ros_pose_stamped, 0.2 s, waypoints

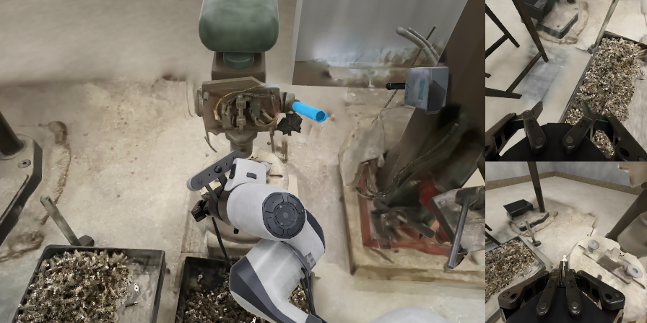R 497 -126 554, 70 14 -70, 26 -96 7, 7. L 342 535 372, 45 -1 -89, 3 -100 2, 88. Camera 15 -9 1259, 60 -26 -76, -40 -92 0
right_pose: {position: {x: 0.4970, y: -0.1259, z: 0.5541}, orientation: {x: -0.912, y: -0.134, z: -0.386, w: 0.019}}
right_gripper: {position: 0.0066}
left_pose: {position: {x: 0.3422, y: 0.5345, z: 0.3723}, orientation: {x: 0.973, y: 0.017, z: 0.232, w: 0.007}}
left_gripper: {position: 0.0878}

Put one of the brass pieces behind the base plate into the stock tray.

right_pose: {position: {x: 0.5450, y: -0.0538, z: 0.5527}, orientation: {x: -0.927, y: -0.098, z: -0.361, w: 0.038}}
right_gripper: {position: 0.0000}
